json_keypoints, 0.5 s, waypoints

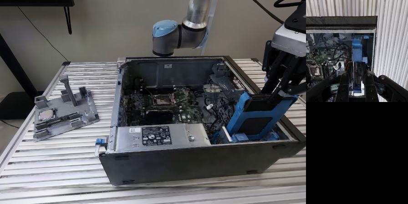R 570 131 269, 0 0 -100, 100 -1 0, 22. Camera 788 -135 469, -72 8 -69, 9 100 2
{"arm": {"points": [569.8, 131.9, 388.8, 548.7, 131.7, 268.8, 590.7, 131.3, 268.8]}}

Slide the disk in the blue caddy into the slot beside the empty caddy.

{"arm": {"points": [568.8, 132.0, 298.8, 558.6, 131.7, 178.8, 578.6, 131.5, 178.8]}}
